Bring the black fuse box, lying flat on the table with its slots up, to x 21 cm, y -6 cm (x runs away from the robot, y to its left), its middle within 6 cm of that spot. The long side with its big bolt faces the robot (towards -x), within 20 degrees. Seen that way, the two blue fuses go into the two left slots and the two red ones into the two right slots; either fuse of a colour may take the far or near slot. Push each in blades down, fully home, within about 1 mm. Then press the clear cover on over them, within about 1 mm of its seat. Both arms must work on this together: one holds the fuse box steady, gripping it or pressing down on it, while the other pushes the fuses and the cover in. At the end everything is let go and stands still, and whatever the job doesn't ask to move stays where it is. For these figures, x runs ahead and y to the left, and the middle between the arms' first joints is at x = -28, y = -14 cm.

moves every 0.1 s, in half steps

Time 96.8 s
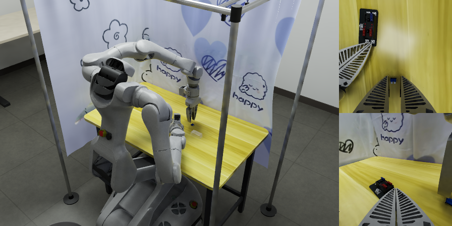C535 R505807673493535593600509504000e489765512 L532803672502600499566499575030e465673653

R502504499 L501512494
R502504499 L499514496
R502504499 L500514497
R502504499 L500514497
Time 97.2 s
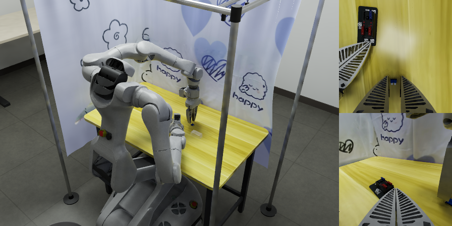C535 R505807673493535593600509504000e489765512 L532805672501600499566500575030e466674653

R502504499 L500510497
R502504499 L500506497
R502504499 Le505496491
R502504499 Le505496491
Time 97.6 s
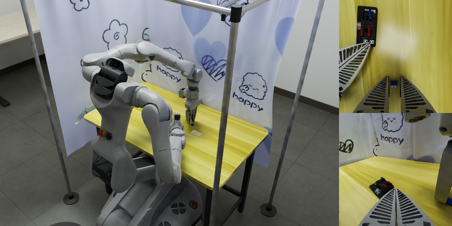C535 R505807673493535593600509504000e489765512 L532806672501600500566500575030e467675652

R502504499 L506496495
R502504499 L502500496
R502504499
R502504499
